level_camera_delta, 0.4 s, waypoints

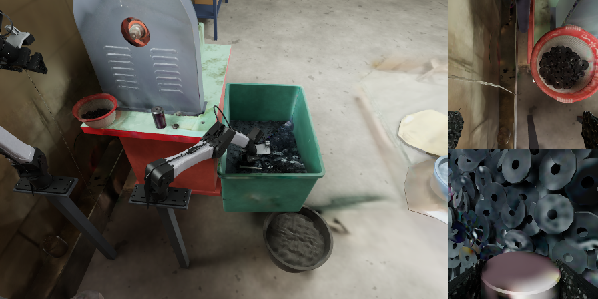R 175 1116 940, 31 86 40, 12 38 -92, 54. L -683 500 817, 4 87 49, 99 2 -11, 94. Camera 1258, 0 75 66, 100 0 0

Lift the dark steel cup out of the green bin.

R495503499499499503459
